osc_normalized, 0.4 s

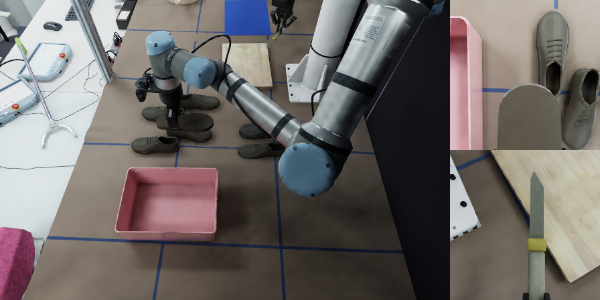R 158 -269 102, 12 23 -97, 88 -47 0, 17. L 574 452 230, -2 4 -100, 3 -100 -4, 63. Camera 382 1123 1031, 2 -57 -82, -100 -3 -1

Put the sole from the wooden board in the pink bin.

[0.000, 0.000, 0.000, 0.000, 0.000, 0.000, 0.99, -0.032, 0.172, 0.095, -0.034, -0.005, 0.010, 0.48]
